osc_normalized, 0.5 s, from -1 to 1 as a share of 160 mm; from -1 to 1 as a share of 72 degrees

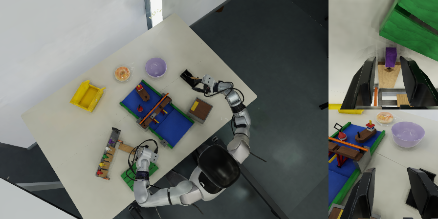R 384 -236 170, 76 49 -41, 55 -84 2, 41. L 301 211 19, 27 17 -95, -51 86 1, 30. Camera 117 177 1215, 24 -18 -95, -61 -79 0

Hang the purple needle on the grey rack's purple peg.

[0.000, 0.000, 0.000, 0.000, 0.000, 0.000, 0.02, 0.003, 0.002, -0.007, -0.002, 0.002, 0.001, 0.92]
